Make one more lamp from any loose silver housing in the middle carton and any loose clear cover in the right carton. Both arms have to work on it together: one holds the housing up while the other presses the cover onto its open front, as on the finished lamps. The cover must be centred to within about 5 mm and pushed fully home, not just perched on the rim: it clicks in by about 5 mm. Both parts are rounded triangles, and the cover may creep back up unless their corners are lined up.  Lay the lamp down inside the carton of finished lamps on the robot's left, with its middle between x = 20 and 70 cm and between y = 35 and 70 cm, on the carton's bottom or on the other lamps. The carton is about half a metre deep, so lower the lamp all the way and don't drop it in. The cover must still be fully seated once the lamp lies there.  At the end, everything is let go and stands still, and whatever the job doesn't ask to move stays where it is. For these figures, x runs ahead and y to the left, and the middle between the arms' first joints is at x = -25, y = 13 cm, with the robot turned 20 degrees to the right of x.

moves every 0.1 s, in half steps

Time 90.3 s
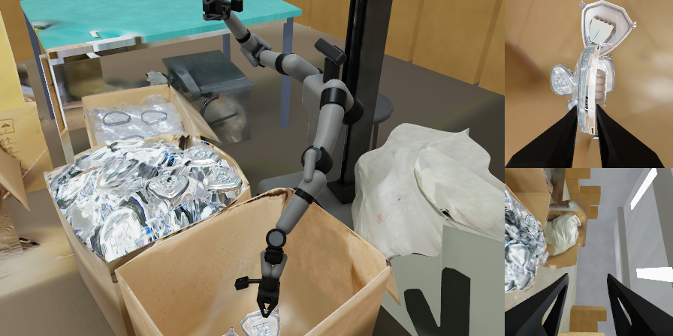C534 R455629682482501402500400499053e505701763 L504822511488594468512533594024e547719582

L504512508
L506510506
L506510506
L509510505
L509510505501500498514
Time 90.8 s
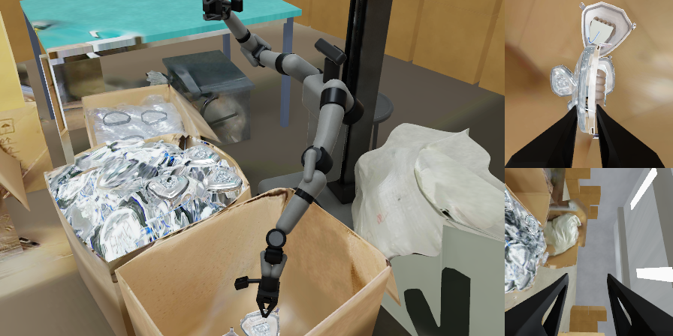C534 R455629682482501402500400499053e505701763 L504822511488594468513533594027e547719582

L509510505
L509510505501500496496
L509510505501500496490
L506510506501500498495
L506504502e499506502
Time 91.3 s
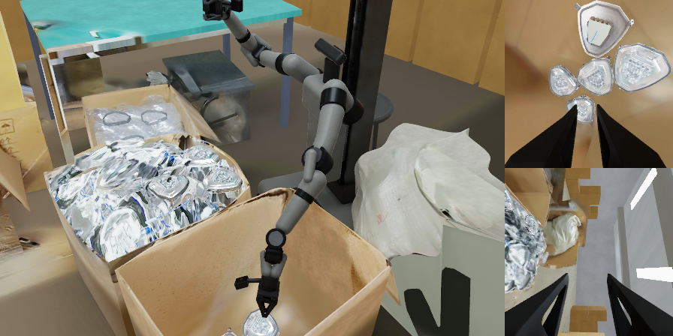C534 R455629682482501402500400499053e505701763 L504823512488594469513533594026e547719582

L503502503
L501502503
L500500500500500500508
L499500502500500500508
L497500501502500501505
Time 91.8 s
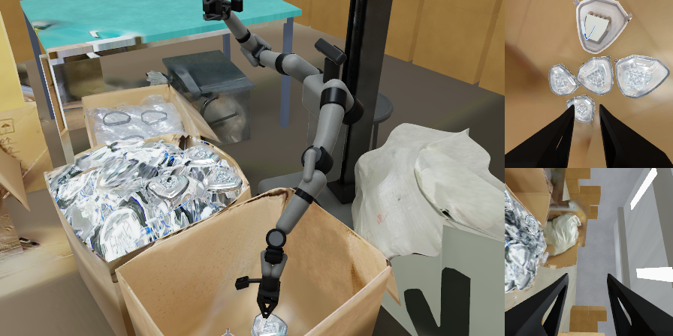C534 R455629682482501402500400499053e505701763 L505823512489594468513533593033e547719582

hold
hold
L499502504
L482478491499500504507
L469454479495500507507
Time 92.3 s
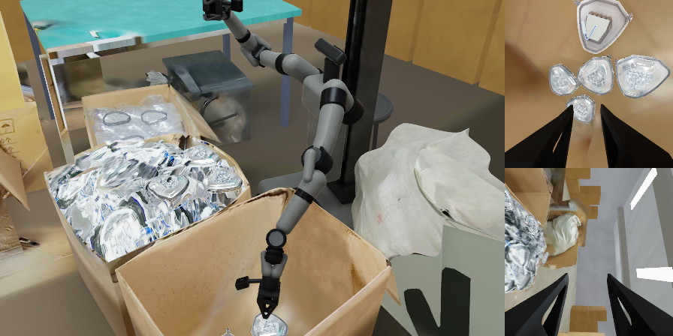C534 R455629682482501402500400499053e505701763 L505823512489594468513533594038e547718582

L446422466492502512500
L426390452488502517500
L426366446488498517500
L443366452489494513500
L465366460494488506500
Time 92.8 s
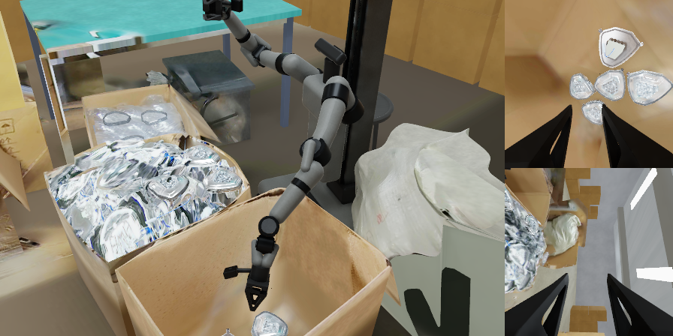C534 R455629682482501402500400499053e505701763 L494804505483591463509539592040e545710582

L477364462499486504500
L482358468501484504500
L485358471501482504500
L490356475500482506500
L494358481500480506500
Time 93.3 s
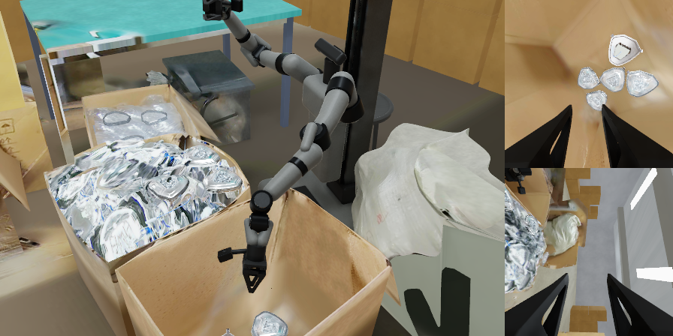C534 R455629682482501402500400499053e505701763 L493778501488593464497535593040e544697583

L493356491501482509500
L496358494503482510500
L501358498505480510500
L503360503504480512500
L498360512504482514500e521434514
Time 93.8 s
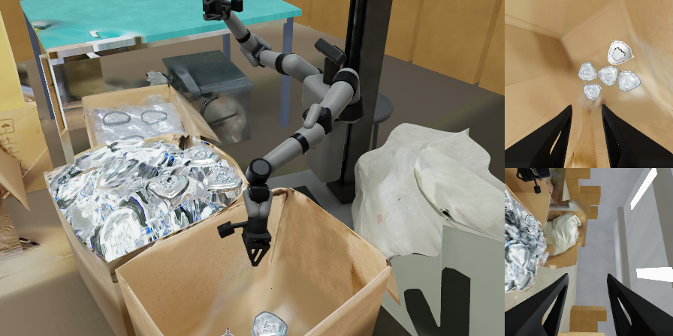C534 R455629682482501402500400499053e505701763 L494751503490594468480529594040e546684586

L500360519505482515500
L508364520507482515500
L510362520505482517500
L513378517503484516500
L513398517504486514500
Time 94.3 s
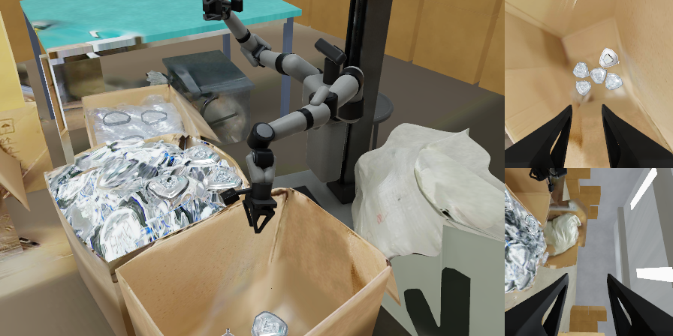C534 R455629682482501402500400499053e505701763 L496727509486595474465520592040e549673590

L510424514502490511500
L505440510501494509500
L503456503500496506500
L502466501498498506500
L501470498
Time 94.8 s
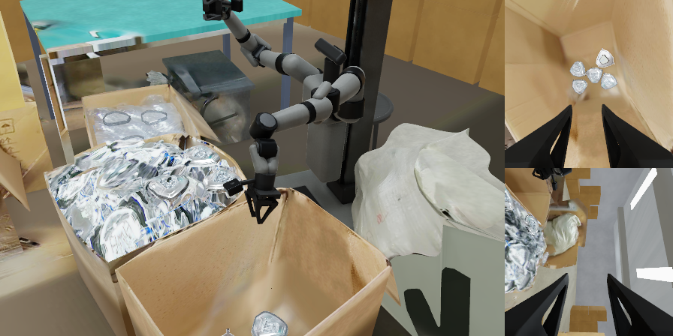C534 R455629682482501402500400499053e505701763 L497722511484596476462517591040e550670591

L500470500
L503470497
L503470497
L503478497
L500490500
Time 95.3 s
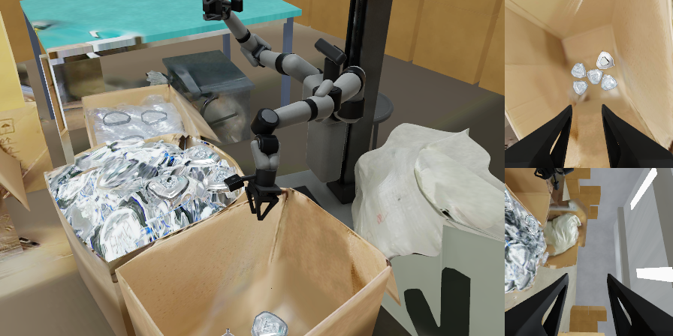C534 R455629682482501402500400499053e505701763 L497718511482595475461517591040e551668591

L500496500
L500496500
hold
hold
hold
hold
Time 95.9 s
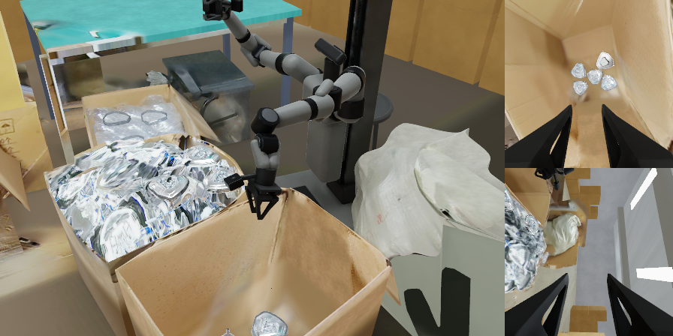C534 R455629682482501402500400499053e505701763 L497718511482595474461517591040e552668591

hold
hold
hold
hold
hold
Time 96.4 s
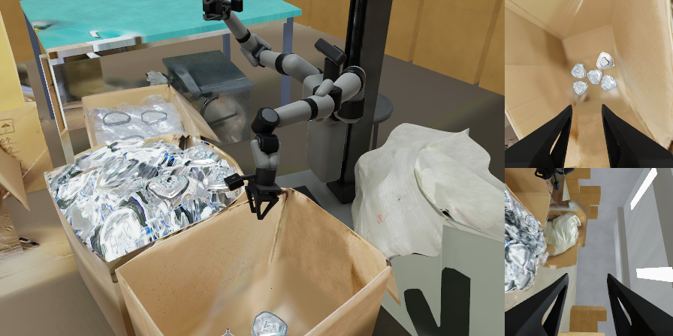C534 R455629682482501402500400499053e505701763 L497718511482595474461517591040e552668591

hold
hold
hold
hold
hold
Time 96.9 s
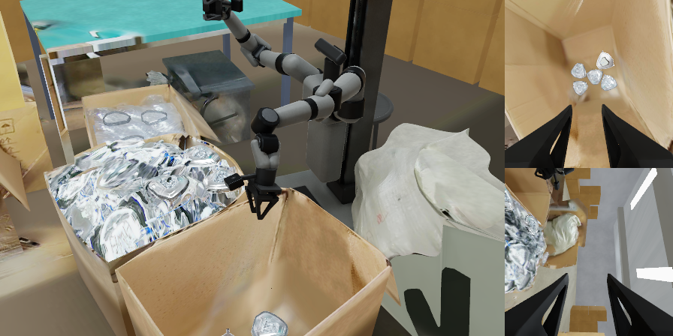C534 R455629682482501402500400499053e505701763 L497718511482595474461517591040e552668591

done
